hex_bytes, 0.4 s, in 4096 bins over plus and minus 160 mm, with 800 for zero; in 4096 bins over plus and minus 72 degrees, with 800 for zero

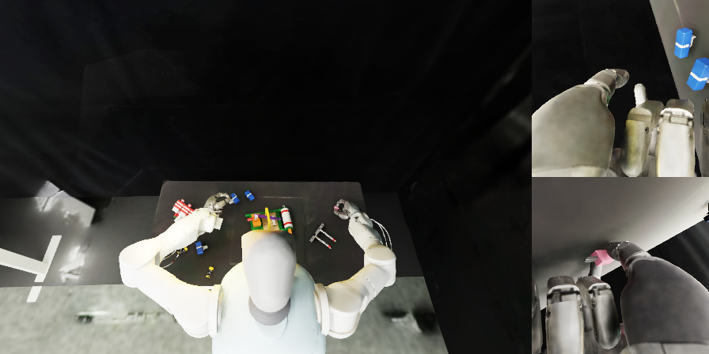R 419 1358 659, -53 77 36, -57 0 -82, 16, tips -34 -84 199, -31 -105 199, -18 -76 102, 2 -77 94, 20 -85 82. L -168 1191 636, 83 30 46, -53 66 53, 16, tips -43 87 193, -42 110 193, -20 77 100, 0 79 94, 18 86 83. Camera 1366, 1 84 54, 100 -1 0

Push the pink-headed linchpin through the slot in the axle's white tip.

80B7F980F800800800D87800800800800800800800800800800800800800800800800800800800800800CE7800800800800800800800800800800800800800800800
